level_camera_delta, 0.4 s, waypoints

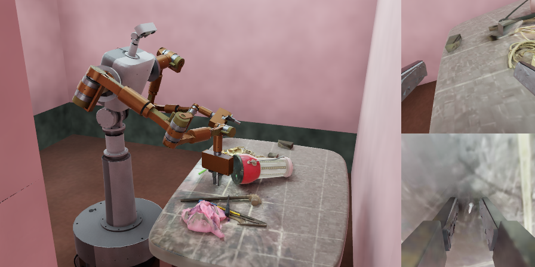R 80 860 1654, 0 100 0, 80 0 -61, 19. L 214 755 2183, 87 36 -33, -44 29 -85, 84. Camera 872, 0 34 94, 100 0 0

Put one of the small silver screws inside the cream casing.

R500500500501500500488 L501498500500500500500
